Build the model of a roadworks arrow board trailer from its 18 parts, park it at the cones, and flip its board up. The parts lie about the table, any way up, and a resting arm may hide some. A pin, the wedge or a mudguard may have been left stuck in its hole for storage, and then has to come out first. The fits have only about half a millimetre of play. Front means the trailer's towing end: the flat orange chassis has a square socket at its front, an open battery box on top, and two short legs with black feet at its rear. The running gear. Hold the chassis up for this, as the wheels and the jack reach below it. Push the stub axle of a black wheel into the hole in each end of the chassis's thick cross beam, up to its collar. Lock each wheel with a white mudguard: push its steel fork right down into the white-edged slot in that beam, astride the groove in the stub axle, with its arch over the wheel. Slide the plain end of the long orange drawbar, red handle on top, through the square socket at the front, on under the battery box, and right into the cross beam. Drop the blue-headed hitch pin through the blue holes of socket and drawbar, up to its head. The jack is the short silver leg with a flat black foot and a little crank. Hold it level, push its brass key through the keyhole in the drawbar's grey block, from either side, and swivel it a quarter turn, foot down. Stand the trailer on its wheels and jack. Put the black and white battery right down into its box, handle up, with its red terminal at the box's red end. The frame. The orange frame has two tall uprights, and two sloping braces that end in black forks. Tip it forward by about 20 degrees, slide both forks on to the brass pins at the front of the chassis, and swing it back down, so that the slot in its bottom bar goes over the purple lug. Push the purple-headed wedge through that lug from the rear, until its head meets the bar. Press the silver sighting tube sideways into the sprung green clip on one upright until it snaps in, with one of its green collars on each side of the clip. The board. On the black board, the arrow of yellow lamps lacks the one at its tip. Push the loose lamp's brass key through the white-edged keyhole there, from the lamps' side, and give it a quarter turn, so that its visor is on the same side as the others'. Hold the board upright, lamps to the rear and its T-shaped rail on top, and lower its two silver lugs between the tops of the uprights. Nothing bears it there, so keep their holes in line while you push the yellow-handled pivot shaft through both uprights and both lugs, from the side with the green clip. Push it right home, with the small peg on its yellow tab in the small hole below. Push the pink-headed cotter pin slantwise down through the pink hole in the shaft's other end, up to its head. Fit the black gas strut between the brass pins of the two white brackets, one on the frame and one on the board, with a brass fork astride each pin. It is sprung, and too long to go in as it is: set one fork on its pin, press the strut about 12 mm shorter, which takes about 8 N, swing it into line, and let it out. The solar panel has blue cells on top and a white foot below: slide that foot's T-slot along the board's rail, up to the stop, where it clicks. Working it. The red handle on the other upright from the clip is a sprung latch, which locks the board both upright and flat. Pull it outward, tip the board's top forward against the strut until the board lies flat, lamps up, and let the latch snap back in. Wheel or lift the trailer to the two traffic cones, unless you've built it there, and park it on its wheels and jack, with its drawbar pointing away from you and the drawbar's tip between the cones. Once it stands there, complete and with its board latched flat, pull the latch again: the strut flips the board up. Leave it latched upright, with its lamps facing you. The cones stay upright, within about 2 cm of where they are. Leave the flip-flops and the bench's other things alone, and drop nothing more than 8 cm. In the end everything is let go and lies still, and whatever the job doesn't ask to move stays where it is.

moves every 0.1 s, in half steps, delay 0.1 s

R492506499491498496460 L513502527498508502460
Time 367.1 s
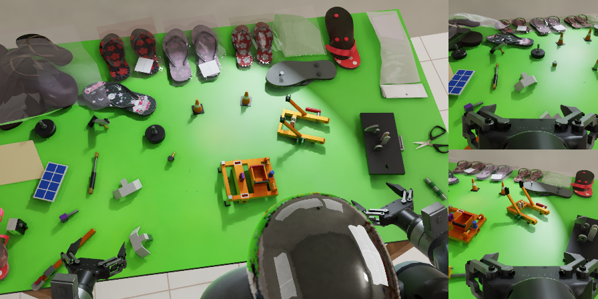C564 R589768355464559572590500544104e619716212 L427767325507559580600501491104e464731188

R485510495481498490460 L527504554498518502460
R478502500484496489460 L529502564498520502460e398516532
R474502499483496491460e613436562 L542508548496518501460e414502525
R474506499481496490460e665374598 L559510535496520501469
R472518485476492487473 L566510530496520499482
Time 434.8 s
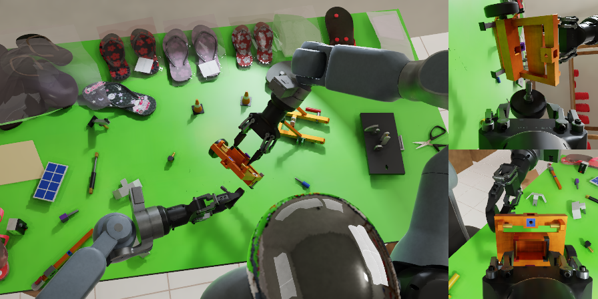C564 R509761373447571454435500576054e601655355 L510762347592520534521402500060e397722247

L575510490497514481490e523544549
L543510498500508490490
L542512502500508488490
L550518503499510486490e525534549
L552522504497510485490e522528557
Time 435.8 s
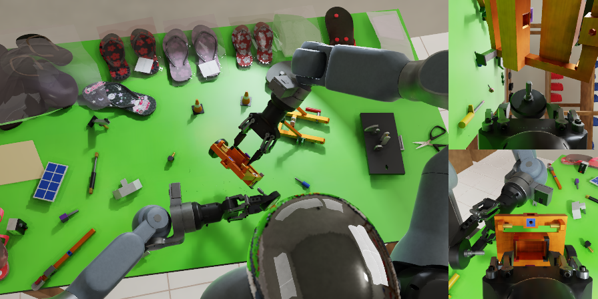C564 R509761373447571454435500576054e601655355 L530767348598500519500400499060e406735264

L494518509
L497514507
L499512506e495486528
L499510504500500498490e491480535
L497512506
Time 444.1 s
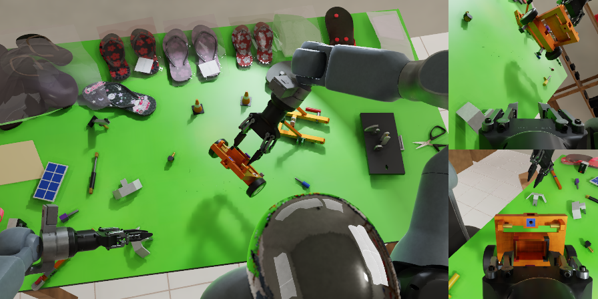C564 R509761373447571454435500576054e601655355 L450776328587543523549423459034e384681246

L461504482506500509500
L446504474510502514500
L430504471512500514500
L458500486507500507500
L456504484506500509500
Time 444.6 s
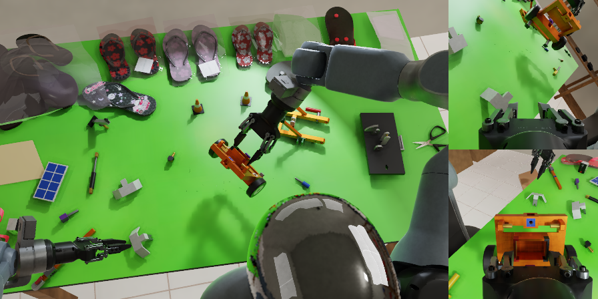C564 R509761373447571454435500576054e601655355 L438777323583549526556431454034e385676238

L446504476512500514500
L428506470511498516500
L459504482506500509500
L459504482506500509500
L446504474510502514500
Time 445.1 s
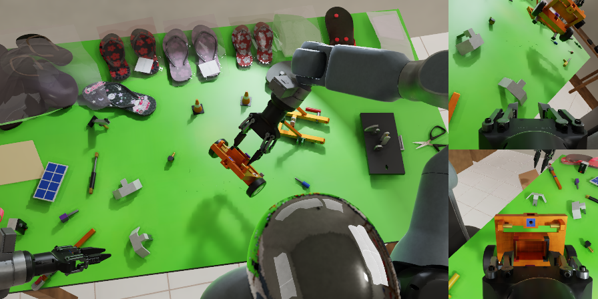C564 R509761373447571454435500576054e601655355 L426778317578555529561442447034e387673233

L429508468511500516500
L459504482506498509500e503480494
L457506480506498509500e503478496
L444508471510502514500
L427512464511500516500
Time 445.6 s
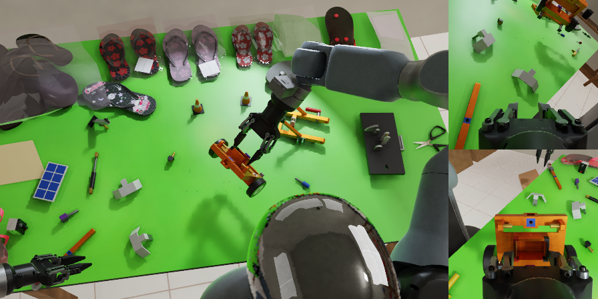C564 R509761373447571454435500576054e601655355 L412779311571562534567455442034e388669229

L457506480506500509500
L458510476504500511500
L446508474510500514500
L427512466511498516500
L456510475506500511500
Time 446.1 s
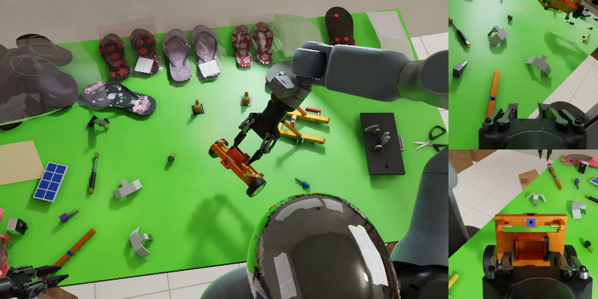C564 R509761373447571454435500576054e601655355 L398781306564566540571469437034e389666227

L455510477506500511500
L444510475512500514500
L427516466513498519500
L456510475506500513500
L463512479506500511500e499490506
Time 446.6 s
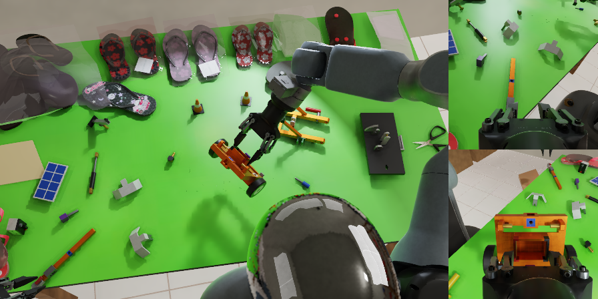C564 R509761373447571454435500576054e601655355 L386783300556570545574483435034e390665226

L460510486510500512500e499492508
L457514478506500513500
L464512485506500511500
L472510485506500509500
L484508489
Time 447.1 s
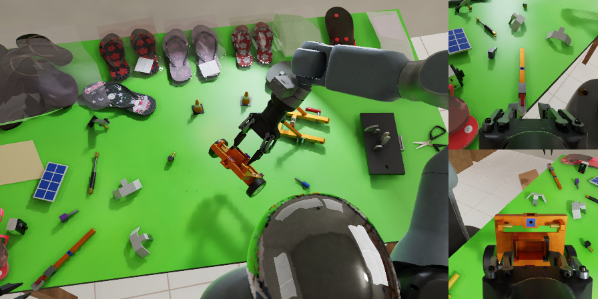C564 R509761373447571454435500576054e601655355 L377785298549571551574496433034e390664226

L493510495502500502500
L496514501501500504500
L498516500501500504500
L500514500
L500514498502500502500
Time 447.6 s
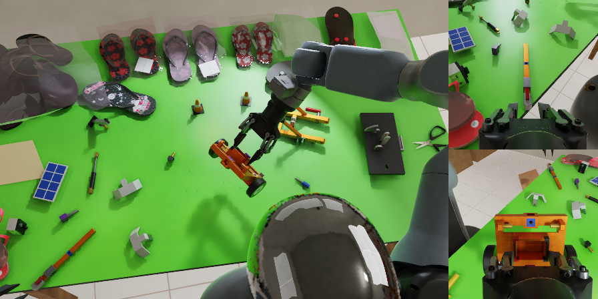C564 R509761373447571454435500576054e601655355 L376788298547571552574499433034e389665227

L496512499e501508494
L498512498502500502500e501510492
L497506504
hold
hold
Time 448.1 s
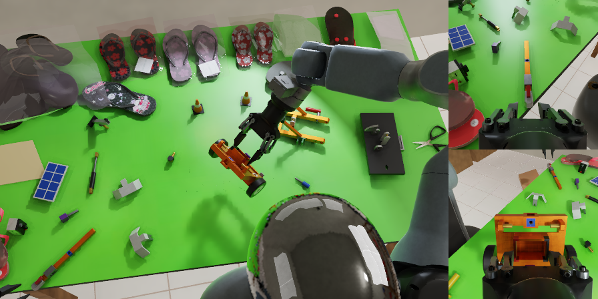C564 R509761373447571454435500576054e601655355 L375790298546572553574502433034e389667227

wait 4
L507508505
L514516513498498502500
L521520516
L523518519498498500500
L521524518
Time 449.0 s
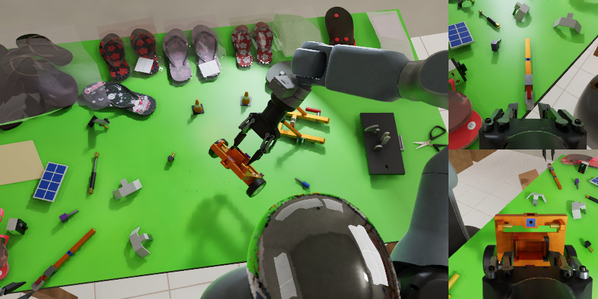C564 R509761373447571454435500576054e601655355 L377794301544573553575502434034e389668228

L525530521
L520524514
L513516506
L504508501498500500467
L503504496498500500467
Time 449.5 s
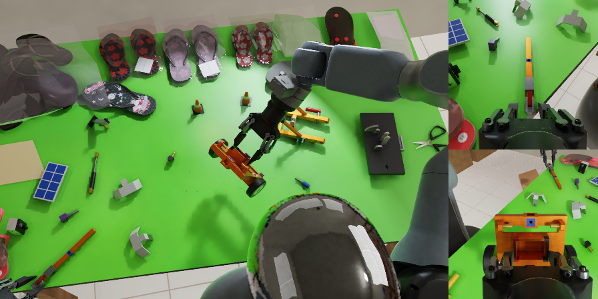C564 R509761373447571454435500576054e601655355 L381799305544573552575502434022e388670231

L501500496498500500479
L500500498500500500483
L500500498500500500483
L500500498500500500483
L500492498
L500484498
L500458502
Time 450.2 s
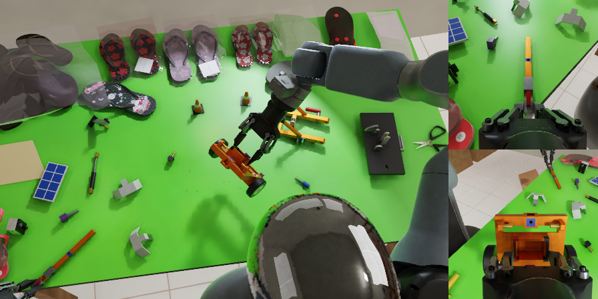C564 R509761373447571454435500576054e601655355 L381798304544573552575501434018e388669229

L501438504
L501458506
L505486507
L507498503
L504498503
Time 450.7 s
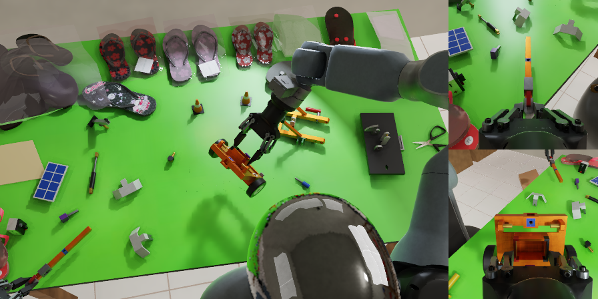C564 R509761373447571454435500576054e601655355 L381790304544573552575501434018e390665224

L502498502
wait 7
R502500502505504493490 L520480512497504504490
R504500503510508488490 L540462524494508509490
R504496501513508486490 L554450538496510509490
R502496498506504491490 L540468526497508504490
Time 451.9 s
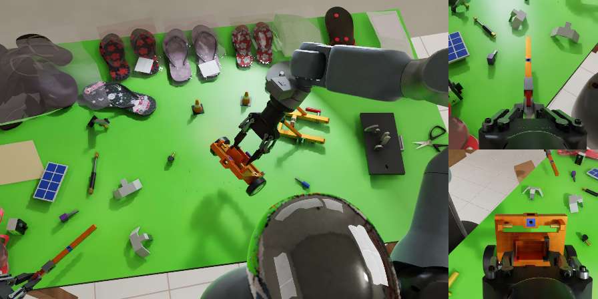C564 R509761374449577462439500579054e601651354 L387784307542578547573503431018e392662221

R504498499506504491490 L536468523497506504490
R504500501510508488490 L541462522495506507490
R504496501513508486490 L555450535497510506490
R503498496506504491490 L539470521498508502490
R505500497506504489490 L533470520497506504490
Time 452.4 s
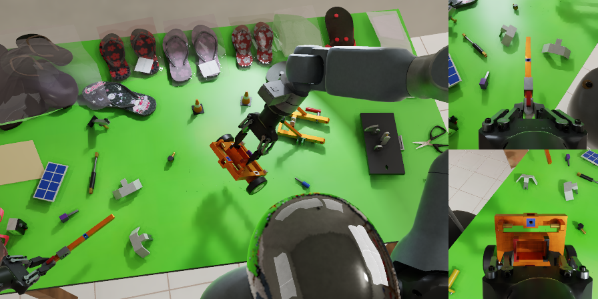C564 R509761374455584470444500583054e600644351 L396775314542580542568503427018e395659216

R506502503509508485490 L539462521495506507490
R502496500511506486490 L553450534497508507490e505484497
R502498500506504491490 L535470519497506504490e502486502
R504498499506504489490 L534472514497506504490
R506500503509508485490 L539466519495506507490
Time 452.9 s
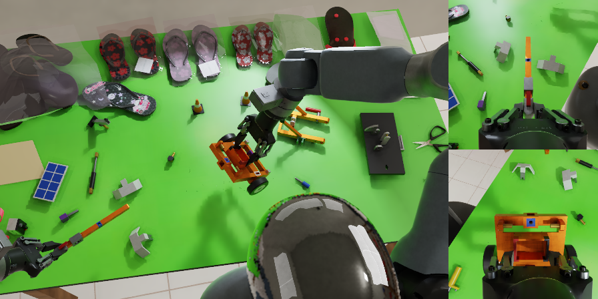C564 R510761374463590478449500586054e597638350 L405767318539584537565503424018e396658216

R502496502511508484490 L553452532497508507490
R502498500506504489490 L537470521497506504490
R504498501506504489490 L535472519497506504490
R507500505509508485490 L538466523495506505490
R503498505509508483490e480484496 L553452534497510506490
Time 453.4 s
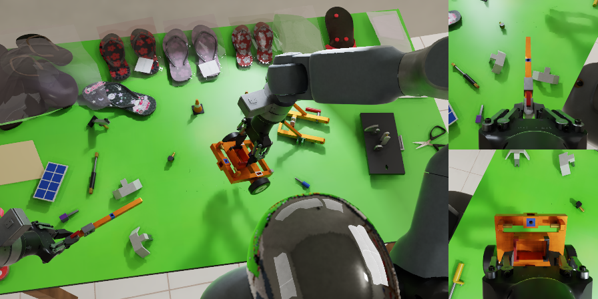C564 R510761374473595486455500590054e593634349 L415757325537588531561503421018e395659217

R504498503506504489490 L533472520499506504490
R500496502 L533472520499506506490
R501498506 L540466524495506507490
R501498506 L555454535497510506490e481518539
R501498506 L531472520497504504490e489506526
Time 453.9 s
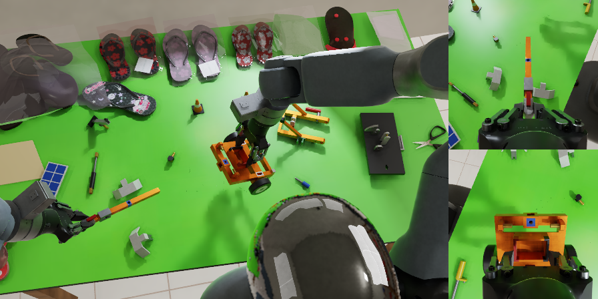C564 R511761374477597489457500590054e591632348 L426748331534590526556503417018e391664223

R503498507 L531476518497504506490
R501498506 L543468522495506507490
R501498506 L557458533497510506490
R503498507 L532474522499506504490
R503498507 L531482518495504505490e501418547
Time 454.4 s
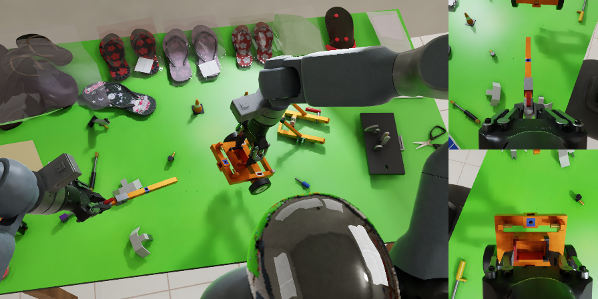C564 R511761374477597489457500590054e591632348 L435740337531592523551504414018e388664234

R501498506 L543476522493504507490
R501498508 L561466534492508509490e521348593
R502498509 L554480526493510507490e523376582
R502498509 L552488526493510507490e527404582
R502498509 L544488525493506507490
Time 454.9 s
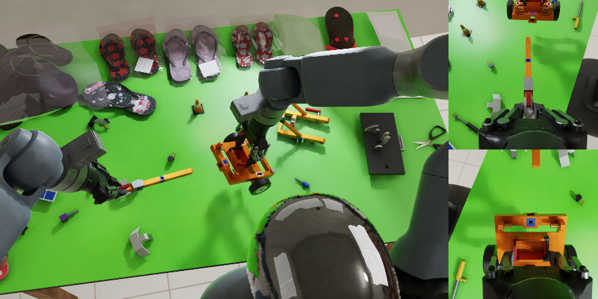C564 R511761374477597489457500590054e591632348 L446733342528595516547501412018e392641247

R502498509 L538484527497506507490
R502498509e508506501 L531490522497504506490e539432554
R501498506e510506502 L516494513e540436534
L508504512
L510510510498498502490
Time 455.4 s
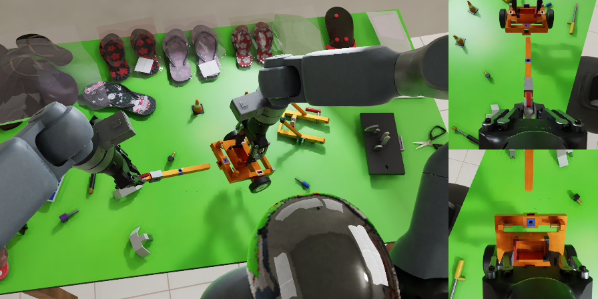C564 R510760374477597489457500590054e592633349 L454731347525596514544501410018e400626260

L515510509e529464530
L510508510e536456525
L503508507
L503506507
L505506505500500502490e533466518
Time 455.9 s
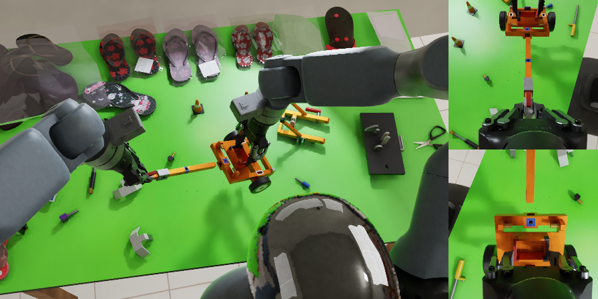C564 R511760374477597489457500590054e592633349 L458733349525596513544500410018e406619265

L505506507e545456521
L501506506
L499504504
Le523480506
L497500504e522480504
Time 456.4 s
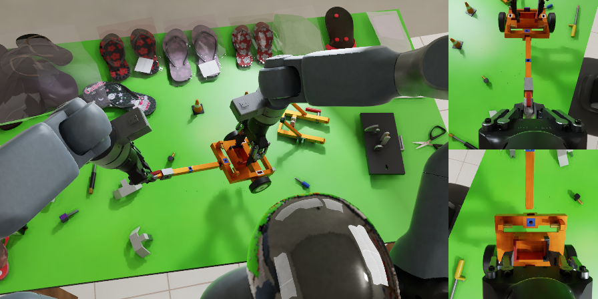C564 R511760374477597489457500590054e592633349 L460734349525596512543500410018e411614268

L491500502
L493500503
L495500503
L495500503
L495500503
L495500503
L495500503
L496502501
hold
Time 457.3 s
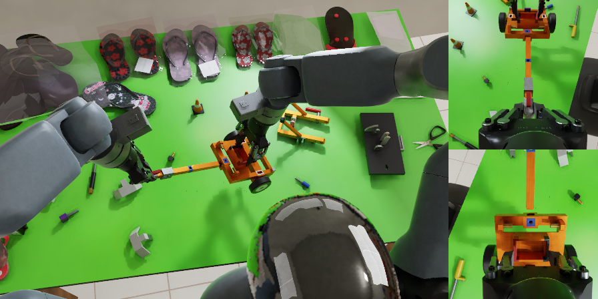C564 R511760375477597489457500590054e592633349 L459734350524596513544501410018e414612269

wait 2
L502502500
L506504503
L509506504e528480515
L511506504e536474517
L506506503
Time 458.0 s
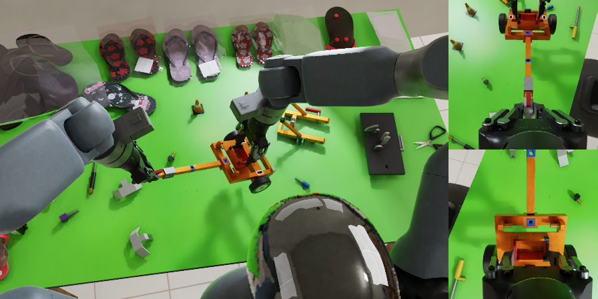C564 R511760375477597489457500590054e592633349 L461735351524596513544501410018e416610271

L507506503
L511506504
L511504504e524484513
L506502503e523484508
hold
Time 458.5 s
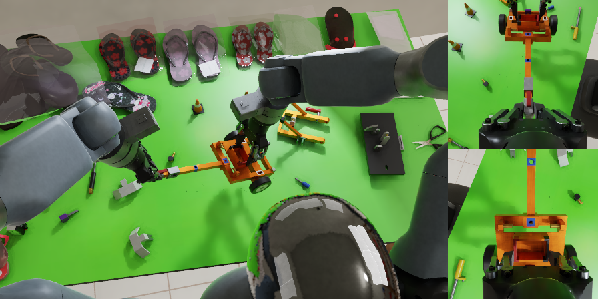C564 R511760374477597489457500590054e592633349 L463736351524596513544501410018e420608275

hold
hold
L517510507
L536520517
L543526520
L543526518
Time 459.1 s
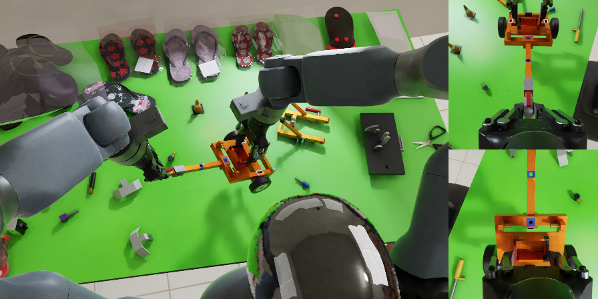C564 R511760375477597489457500590054e592633349 L468739354524596513544501410018e423608280

L539526518e530500548
L534522514e531498542
L524516511
L521512508
L519512508
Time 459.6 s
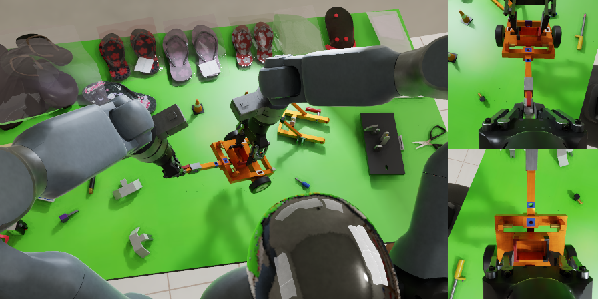C564 R511760375477597489457500590054e592633349 L475744358524596513544501410018e429608289

L517510507
L515508505e519496516
L513506505e522494514
L511506504
L508504501
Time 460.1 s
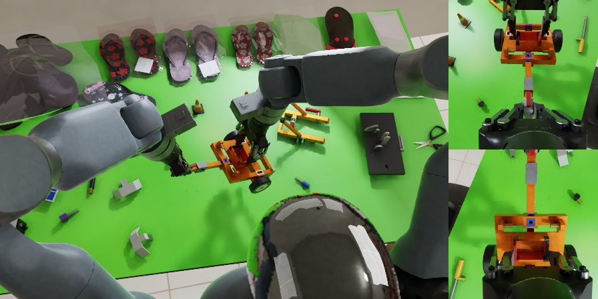C564 R511760375477597489457500590054e592633349 L479746359524596513544501410018e432608293

L510504502
L511506504
L507504503
L504502501
hold
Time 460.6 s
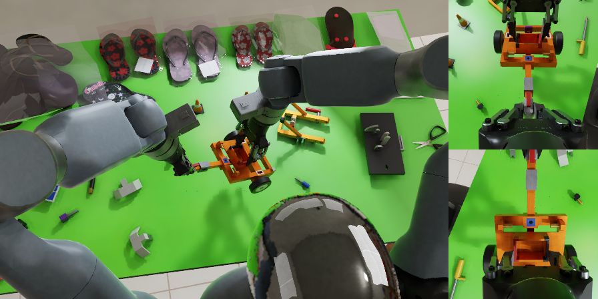C564 R511760375477597489457500590054e592633349 L480747360524596513544501410018e432609295

hold
L502500500500502500519
L502500500500502500519
L502500498500500500516
hold
L503500496
hold
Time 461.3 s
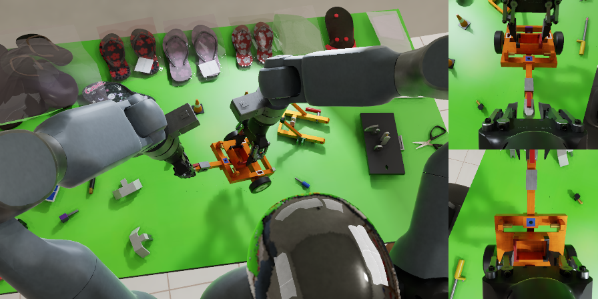C564 R511760375477597489457500590054e592633349 L480747360524596513544501410035e433609294

hold
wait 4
L498492500
L498486500
L496474499
L493468497
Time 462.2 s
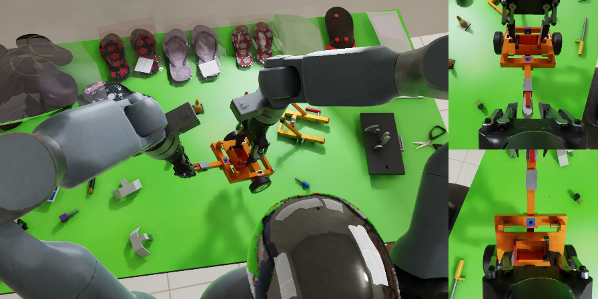C564 R511760375477597489457500590054e592633349 L480744359524596512544501410035e433607292

L490464498
L490466498
L484456499500502502486
L473446503501506504486e517476463
L456468526502514513490e525484495
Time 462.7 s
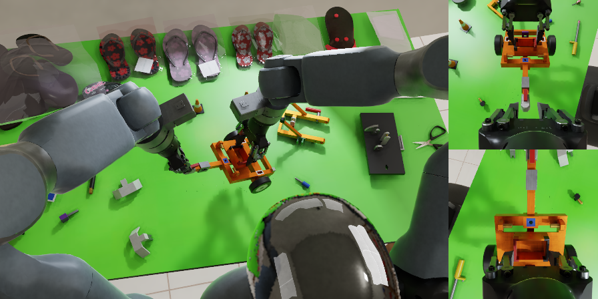C564 R511760375477597489457500590054e592633349 L477733358523597511541501409024e434604287

L443496544502522521500
L463506536499514514500
L465512534500512512500
L454522542501518516500
L456522539499514516500e491524539
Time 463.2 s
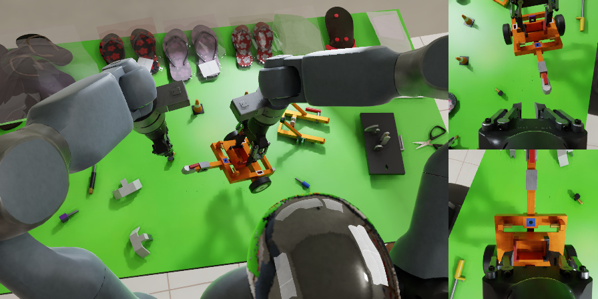C564 R511760375477597489457500590054e592633349 L466735368510599509524507403022e439604291

L458522541499514514500e482530539
L461526548499518514500
L459528543499516514500
L457530543501516514500e492532541
L451534546501516516500e484538542
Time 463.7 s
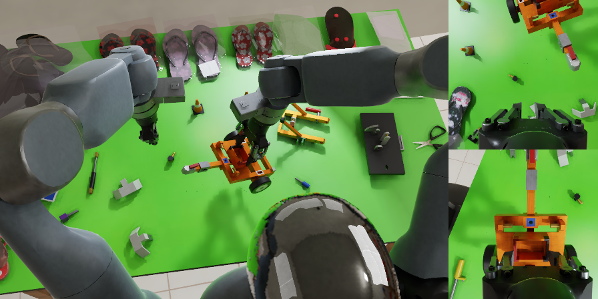C564 R511760375477597489457500590054e592633349 L454741378496600509508509401022e440610303

L459534545499516514500
L459534545499518516500
L453536546499516516500
L453538544499516516500e484546540
L451538546499516516500e477552538
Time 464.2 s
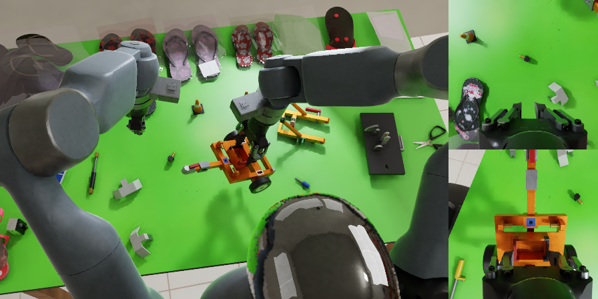C564 R511760375477597489457500590054e592633349 L443750390483598511490509401022e440619313

L459542545499516514500
L457540545499516514500
L473524527501510508500e488532520
L469526527500508510500e480536519
L465536536500514512500
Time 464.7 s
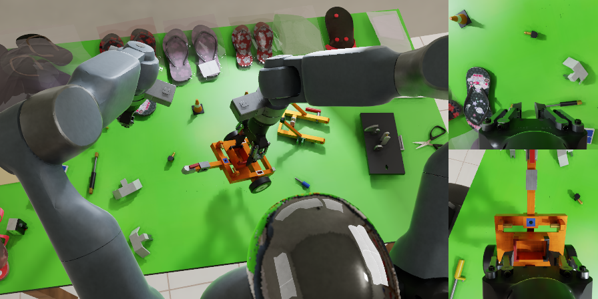C564 R511760375477597489457500590054e592633349 L434758399473595514476507403022e439629321

L458546539499516514500
L469526525500508510500
L469528525500508510500e485540516
L463534534499514514500e482550519
L465544526498512510500
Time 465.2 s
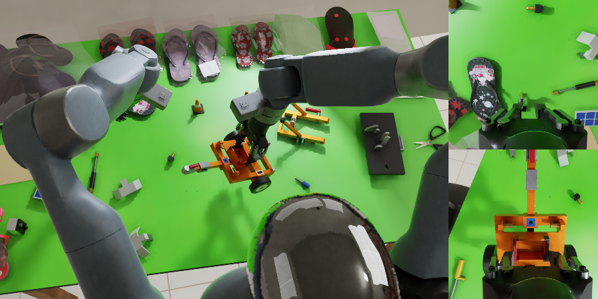C564 R511760375477597489457500590054e592633349 L425767408464592517464503407022e438638327

L475532524501510508500
L476524520501506508500
L480526510499504506500e484534507
L480522509e477532504
L487520506500500500500
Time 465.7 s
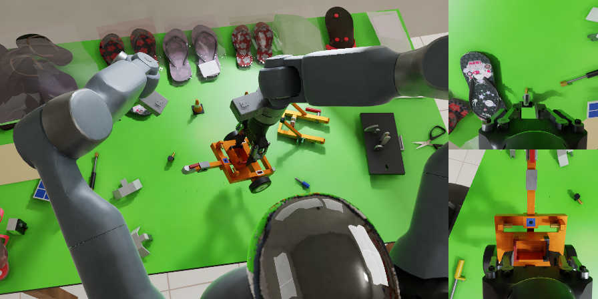C564 R511760375477597489457500590054e592633349 L421774412461590519458501409022e437646330

L489514506
L491512504500502502500
L489512504
L489512504500502502500e484520499
L487512502e480522498
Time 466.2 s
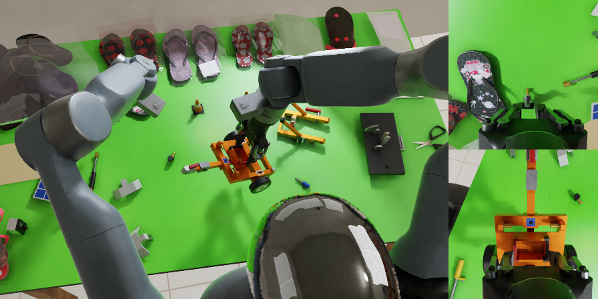C564 R511760375477597489457500590054e592633349 L419776414460589520456501410022e436650331

L492512501500500502500
L496506501
L496502499
L494502499
L494502499
